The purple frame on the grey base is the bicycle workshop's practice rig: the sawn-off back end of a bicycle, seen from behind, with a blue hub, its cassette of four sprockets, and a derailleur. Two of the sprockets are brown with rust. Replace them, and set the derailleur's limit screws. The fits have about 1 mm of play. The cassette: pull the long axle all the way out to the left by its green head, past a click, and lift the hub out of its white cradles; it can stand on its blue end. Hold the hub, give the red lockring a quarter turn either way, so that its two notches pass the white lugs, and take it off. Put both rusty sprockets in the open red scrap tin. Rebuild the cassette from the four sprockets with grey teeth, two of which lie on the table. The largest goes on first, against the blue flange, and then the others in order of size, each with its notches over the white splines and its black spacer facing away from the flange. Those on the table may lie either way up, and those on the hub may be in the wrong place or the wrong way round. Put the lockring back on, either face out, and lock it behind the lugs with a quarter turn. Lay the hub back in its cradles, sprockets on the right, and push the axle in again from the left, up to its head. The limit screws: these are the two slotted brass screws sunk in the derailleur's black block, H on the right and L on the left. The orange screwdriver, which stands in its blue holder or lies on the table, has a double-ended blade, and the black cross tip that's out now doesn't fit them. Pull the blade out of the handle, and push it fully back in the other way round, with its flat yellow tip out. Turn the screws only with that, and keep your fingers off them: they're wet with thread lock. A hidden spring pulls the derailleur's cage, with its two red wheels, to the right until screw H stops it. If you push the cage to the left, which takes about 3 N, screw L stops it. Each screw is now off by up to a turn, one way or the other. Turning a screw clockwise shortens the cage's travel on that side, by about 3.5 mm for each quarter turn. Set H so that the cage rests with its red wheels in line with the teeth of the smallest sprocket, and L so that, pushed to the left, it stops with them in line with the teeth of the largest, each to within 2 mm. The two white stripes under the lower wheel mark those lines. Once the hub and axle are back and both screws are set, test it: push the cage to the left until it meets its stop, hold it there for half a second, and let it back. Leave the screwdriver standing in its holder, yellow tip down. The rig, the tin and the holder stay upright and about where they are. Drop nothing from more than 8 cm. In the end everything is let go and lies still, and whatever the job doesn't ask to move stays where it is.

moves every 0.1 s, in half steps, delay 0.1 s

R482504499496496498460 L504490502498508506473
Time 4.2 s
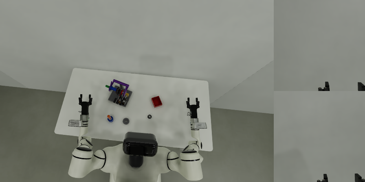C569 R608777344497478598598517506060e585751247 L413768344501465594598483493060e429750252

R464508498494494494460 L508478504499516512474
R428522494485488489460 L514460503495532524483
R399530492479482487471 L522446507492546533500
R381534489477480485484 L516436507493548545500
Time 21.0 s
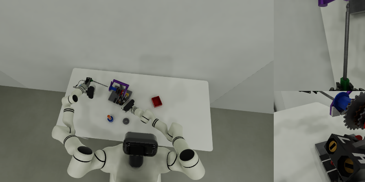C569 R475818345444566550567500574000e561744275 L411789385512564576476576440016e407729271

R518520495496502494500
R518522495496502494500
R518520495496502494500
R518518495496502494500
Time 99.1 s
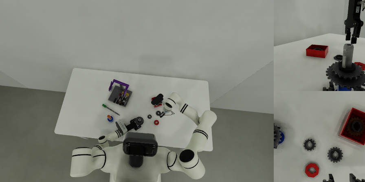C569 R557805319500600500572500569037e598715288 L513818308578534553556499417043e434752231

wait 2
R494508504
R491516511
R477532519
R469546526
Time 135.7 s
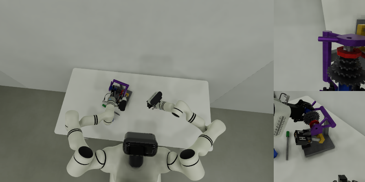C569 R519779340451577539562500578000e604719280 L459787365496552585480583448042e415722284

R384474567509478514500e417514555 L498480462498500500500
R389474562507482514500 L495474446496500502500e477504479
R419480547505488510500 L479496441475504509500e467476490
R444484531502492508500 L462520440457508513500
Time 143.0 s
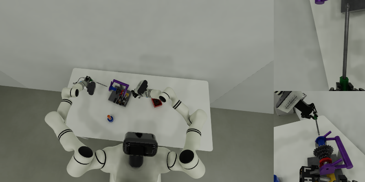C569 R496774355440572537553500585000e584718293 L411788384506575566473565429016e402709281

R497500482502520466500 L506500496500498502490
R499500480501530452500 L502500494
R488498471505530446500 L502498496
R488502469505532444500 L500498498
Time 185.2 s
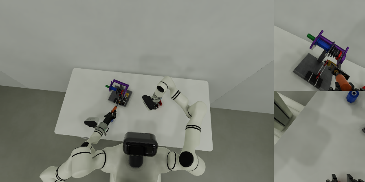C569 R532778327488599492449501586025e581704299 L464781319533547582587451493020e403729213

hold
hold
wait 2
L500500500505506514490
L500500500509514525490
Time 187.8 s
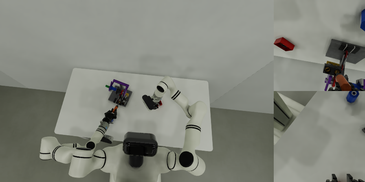C569 R532778327488599492449501586025e581704299 L465780321532546583405519526020e391721247

L500500498502504506490
L498498498497494488490e502508460
L496496492495492486490e501508442
L493496482493492486490
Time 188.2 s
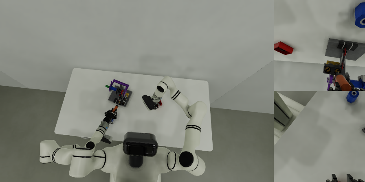C569 R532778327488599492449501586025e581704299 L465779320532546583405516528020e391722243

L501492478500502504490
L507490476509512522490
L521494477512516529490e516522463
L531496482512516531490e526536458
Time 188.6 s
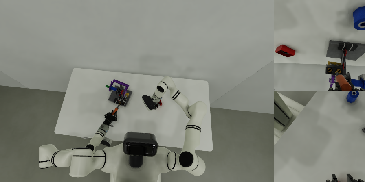C569 R532778327488599492449501586025e581704299 L467778316532546583407502536020e392724237

L527502488507510520490
L520502495505506512490
L508500500502504506490e509510485
L504498502e505504484
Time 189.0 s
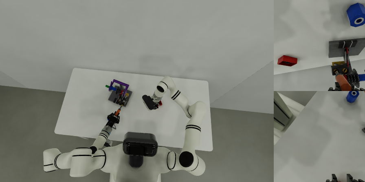C569 R532778327488599492449501586025e581704299 L471778314532546583409491541020e395728234

hold
hold
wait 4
L500502504502500504490
L501506510504502506490
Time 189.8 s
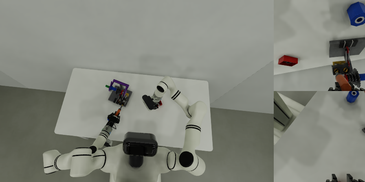C569 R532778327488599492449501586025e581704299 L471778314532546583409490541020e396729232

L501506510502502506490
L503504510e509508485
L507504512e513512479
L504508506
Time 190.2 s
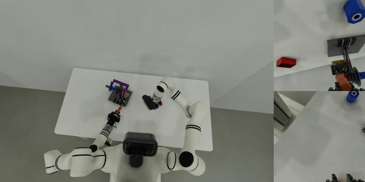C569 R532778327488599492449501586025e581704299 L472779317532546583410487542020e398730231

L502504502
hold
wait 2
L500502502
L502502504
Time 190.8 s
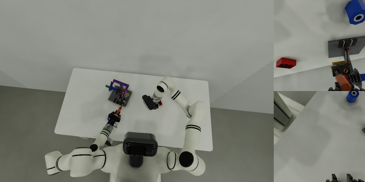C569 R532778327488599492449501586025e581704299 L472780317532546583410487542020e399732230

L502502506
L502504508e507506490
L500502506e505504488
L502502498
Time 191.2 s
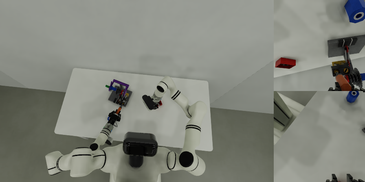C569 R532778327488599492449501586025e581704299 L473780318532546583410487542020e399732230

hold
hold
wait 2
L498502500495494486490
L498502500491486475490
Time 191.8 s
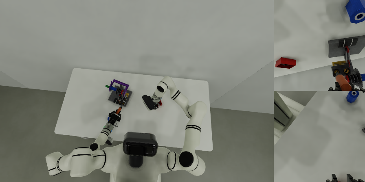C569 R532778327488599492449501586025e581704299 L473780318532546583409489541020e400733229

L496502500481472451490
L498500500472460430490
L498500498467454420490
L498500498465452414490
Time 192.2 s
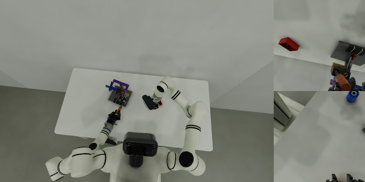C569 R532778327488599492449501586025e581704299 L472780319531546583409540512020e404734221

L498502498465450412490
L498502498465450412490e543510449
L500502498467450410490
L500502496467448410490
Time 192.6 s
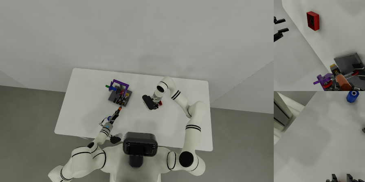C569 R532778327488599492449501586025e581704299 L471780318531547583456584469020e411736212

L500504496465448410490
L500502498465450410490e519502485
L500502498465450412490e511500489
L500502498467452414490
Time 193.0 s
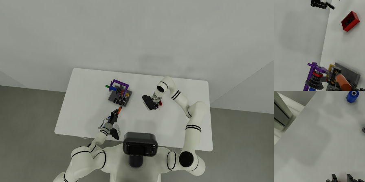C569 R532778327488599492449501586025e581704299 L471781318531548582530577444020e418737206

L500502498467450412490
L500502498465450412490
L502502498465450412490
L502502498467452416490
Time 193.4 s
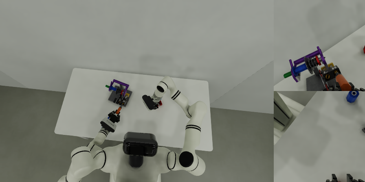C569 R532778327488599492449501586025e581704299 L471781317532548582586521454020e421737204

L502502498467452416490
L502500496467452414490
L504500498469454420490
L504500498472458426490
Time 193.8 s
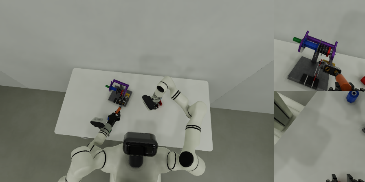C569 R532778327488599492449501586025e581704299 L472781317533547582589455490020e421736203

L504500498479470445490
L502500498486482467490
L500500498498496492490
L500500498505506512490
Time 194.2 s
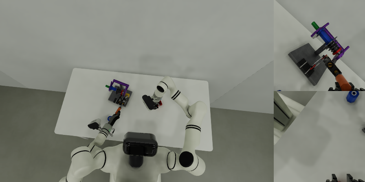C569 R532778327488599492449501586025e581704299 L472781317533547582573432509020e421736202

L498498492507512522490
L495494486509514525490e466484504
L489502477514518531490e466474494
L484508471520524541490
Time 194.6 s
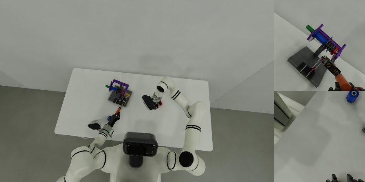C569 R532778327488599492449501586025e581704299 L471780315533546582585447496020e418734202

L481532477519528547490
L479550489517530551490
L475554519507530552490
L476550543499528552490
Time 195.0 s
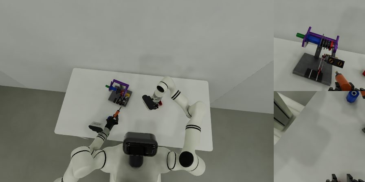C569 R532778327488599492449501586025e581704299 L466789313533550580594480474020e413732206

L483530547498522540490
L488518537498516526490
L495508518499508514490
L498502506
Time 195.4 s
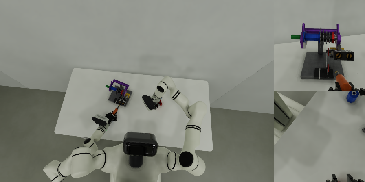C569 R532778327488599492449501586025e581704299 L463794320530558576593500464020e403733220

hold
hold
hold
L504506508
L509512516
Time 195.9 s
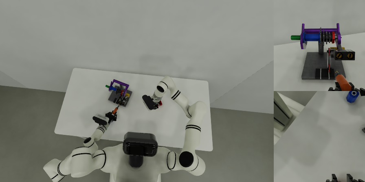C569 R532778327488599492449501586025e581704299 L464795320530558576593500463020e403734223

L514520529
L518526537
L514522539
L510516535e502510542
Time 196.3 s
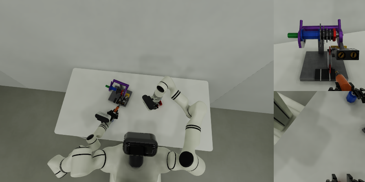C569 R532778327488599492449501586025e581704299 L466800326530558576593500463020e405737228

L492510529e488496535
L479506523
L465502520
L457500521
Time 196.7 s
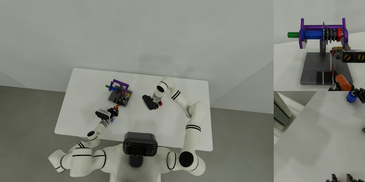C569 R532778327488599492449501586025e581704299 L464802330531558575593499463020e403737233

L457500519
L463500514
L475498509
L478498509e487486513
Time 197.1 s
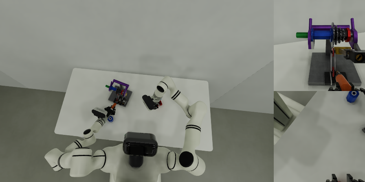C569 R532778327488599492449501586025e581704299 L458801333531558575593499463020e400734235

L486500507e489490513
L488500507
L488500505
L488500505
